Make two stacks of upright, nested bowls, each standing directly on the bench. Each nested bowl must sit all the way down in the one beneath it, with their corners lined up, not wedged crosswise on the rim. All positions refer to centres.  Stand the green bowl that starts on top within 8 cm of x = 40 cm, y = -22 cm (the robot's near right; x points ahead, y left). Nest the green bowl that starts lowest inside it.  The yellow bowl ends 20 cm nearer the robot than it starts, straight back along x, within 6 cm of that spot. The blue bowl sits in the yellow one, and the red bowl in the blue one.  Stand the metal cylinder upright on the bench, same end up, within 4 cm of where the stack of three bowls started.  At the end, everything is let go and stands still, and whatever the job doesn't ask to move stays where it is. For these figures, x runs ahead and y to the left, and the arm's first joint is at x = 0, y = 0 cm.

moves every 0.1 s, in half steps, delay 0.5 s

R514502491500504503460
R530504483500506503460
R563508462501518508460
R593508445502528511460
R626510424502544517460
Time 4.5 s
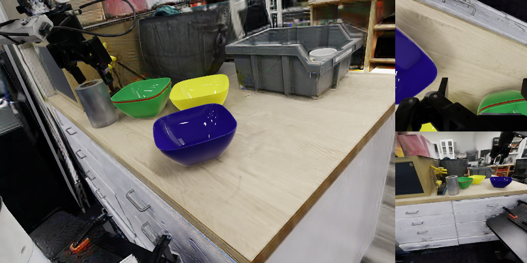C529 R431538392506597522411495546089e392453265

R643512412503554520467
R652514403502562524477
R651514401502568527487
R650516402501570528500
R650518405501570528500
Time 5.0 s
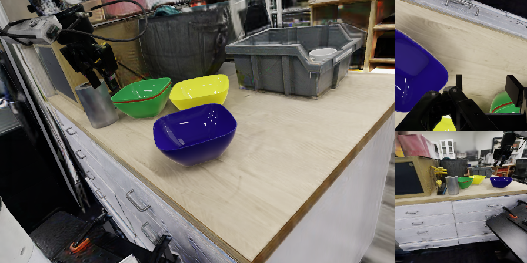C529 R439539388503597522417490555052e391453265

R641514418498560526500
R634510430498552523500
R608508448497538518500
R586506464496526515500
R554502481497516510500
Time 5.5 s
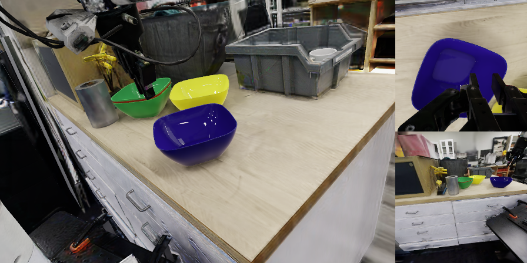C529 R469543369497596527451475584024e388452270

R532498494497510508500
R517494498498506506500
R511492498
R508492499
R507492498
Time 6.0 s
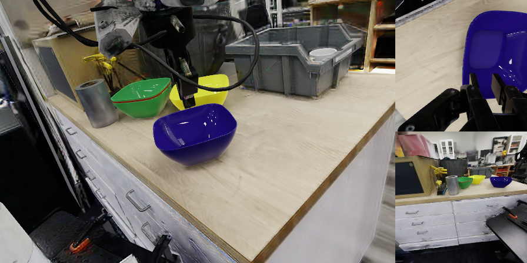C529 R487545359495596528474472592024e393447277

R507492498
R504496498
hold
hold
hold
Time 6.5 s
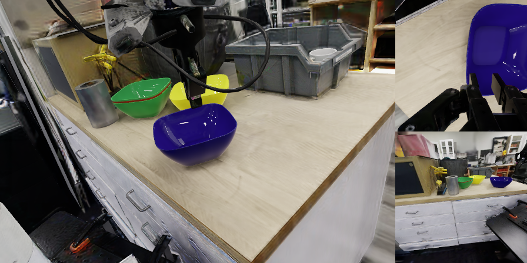C529 R488545359494596528476472593024e395446279

hold
hold
hold
R497514500
R494528501
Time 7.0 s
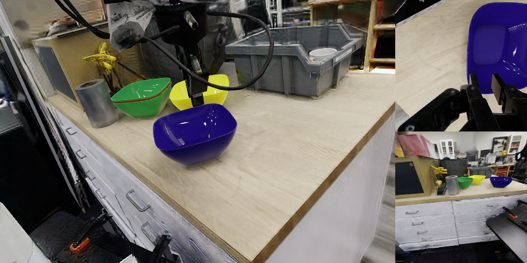C529 R489545358493596527478472593024e396446280

R492562501501502498500
R488592503501504498500
R487614510
R486624515
R490606517
R494586518502496494500
R498562516502496494500
R500548513504496495500
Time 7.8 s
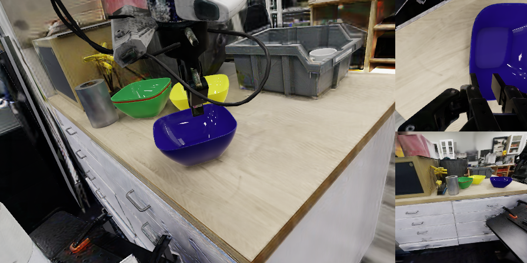C529 R488553359492596527481472594024e399445283

R500530510504494495500
R501520506504494495500
R500510503505494494500
R500506503505496494500
R500504503505496494500
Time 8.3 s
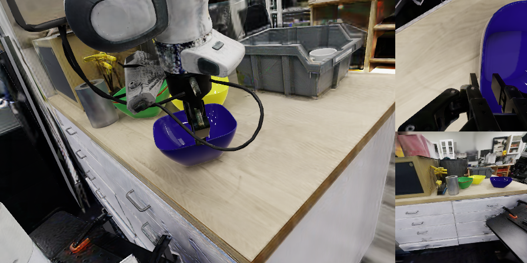C529 R486568361492596526482473595024e406443289

R499506502505496494500
R497506500504496495500
R496504499
R496500499
R497496500
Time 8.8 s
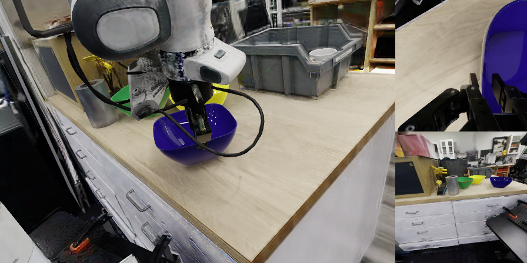C529 R487570362492596526482473595024e408442291

R499494502
R499494502
hold
hold
hold
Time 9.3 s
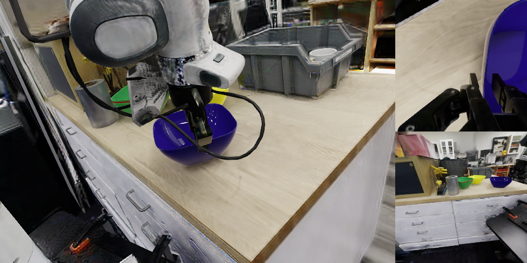C529 R486571362494596527479472594024e409442290

hold
hold
hold
R498502499499500502476
R498502499499500502476
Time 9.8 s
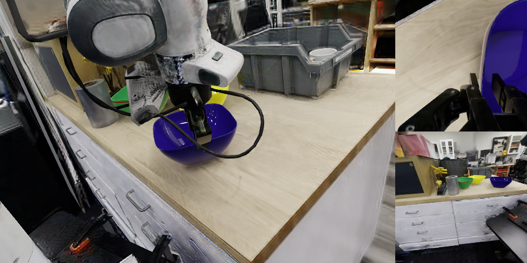C529 R486571362494596528479472594024e408443290

R500502500499500502479
R500502500499500502489
hold
hold
R500484500
R500466500
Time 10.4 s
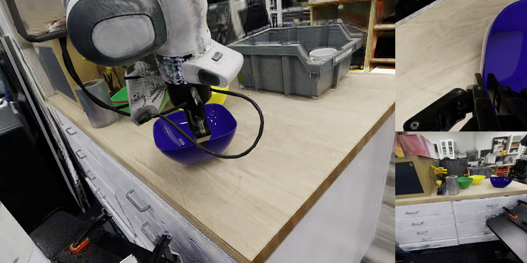C529 R486571362494596528479472594007e408443290

R501426506
R504390511
R508364516
R507352518
R506374512
R507400508498504496498
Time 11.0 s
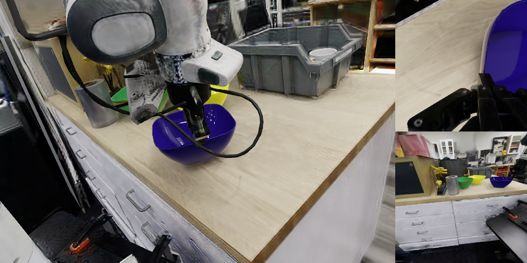C529 R485569363492596528479471593002e406443288

R508440499495504496498
R510470493495504496498
R510486490494504498498
R510492490494504498498
R510492490494504498498
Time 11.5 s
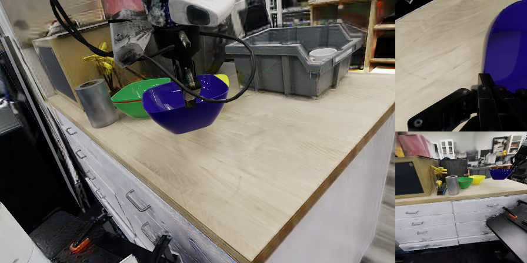C529 R485547367492595530478469593002e399445282

R510492490494504498498
R509492494494502498498
R507494498
R506496499
hold
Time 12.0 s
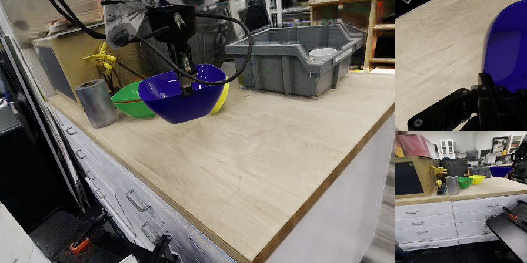C529 R485544367493595530478469593002e397446280

hold
hold
hold
hold
hold
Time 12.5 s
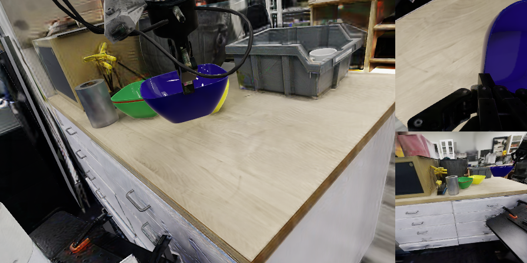C529 R486542366494596527479472594002e397446281

hold
hold
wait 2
R498500516503502500498
R498500533
R496500569503508500498
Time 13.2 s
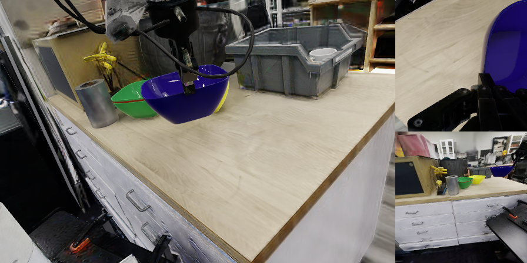C529 R486543366494596527479472594002e397445282

R495500604503512500498
R495502644504518501498
R497504668504522501498
R499506679504528501498
R501508683504530501498
R503508684506530502498
R503506684506530502498
R506504669506526502498
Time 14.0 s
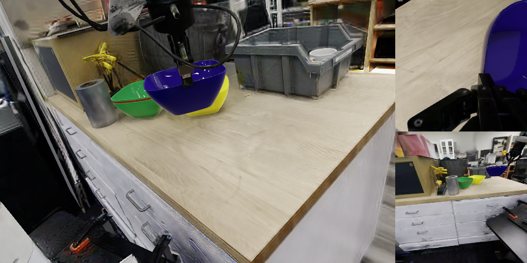C529 R485542379496596527484472595002e401444287

R507502655506522502498
R509502622504518501498
R512500594503514500498
R511498558503508500498
R509496534504506498498
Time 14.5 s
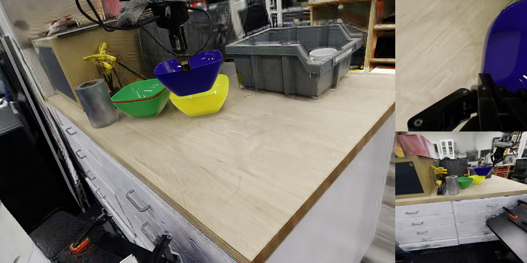C529 R483543413501596528501472596002e412442305

R507494518
R504492511
R503492510
R501492508
R501494506
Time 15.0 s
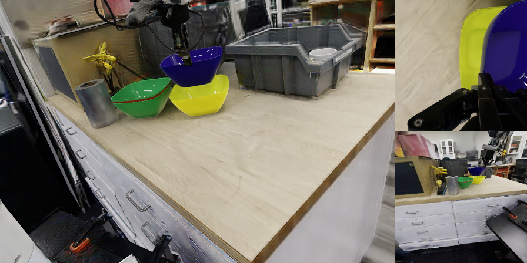C529 R484544429501596529507471595002e418443317

R499496504
hold
hold
R501500496
R501500496
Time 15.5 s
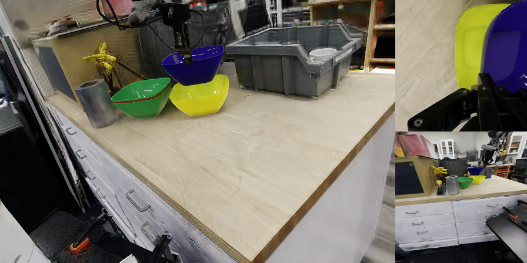C529 R484543430502595530509470595002e419443317

R499500494
R498500496
R497500498
R497500498
R498500496
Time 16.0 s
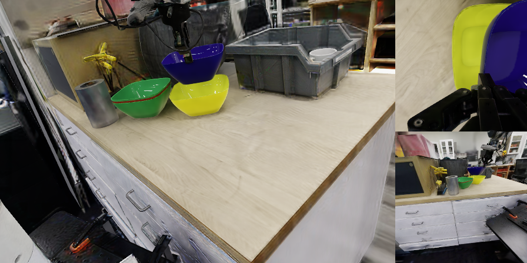C529 R484543431503595530509470595002e419443317

R498500496
R498500496
R498500496
hold
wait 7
R503516500
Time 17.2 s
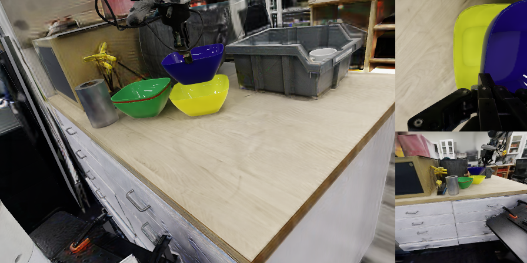C529 R484543430503595530509470595002e419443317

R501530498500498500498
R502562497500494500498
R502590497500490500498
R504608501500492503498
R505616504500494503498
R504598508
R504578511
R503556512
R502542514
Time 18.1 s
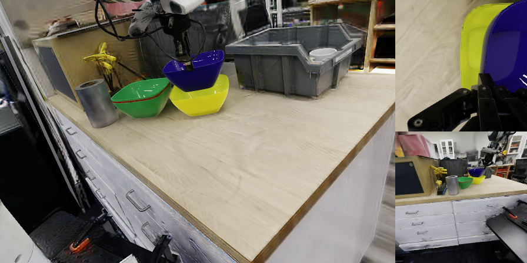C529 R484552428503595530507470595002e420444319

R500528513
R500518510
R498512509
R498510509
R498510509
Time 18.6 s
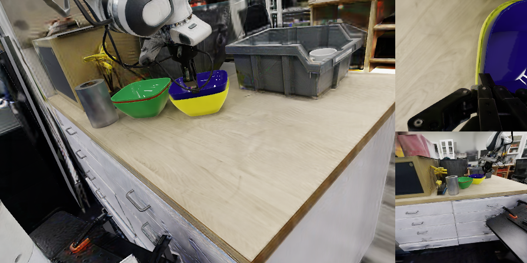C529 R484566428503596529506471595002e424446325

R498510509
R500510507
R501506508
R501504508
R502500507
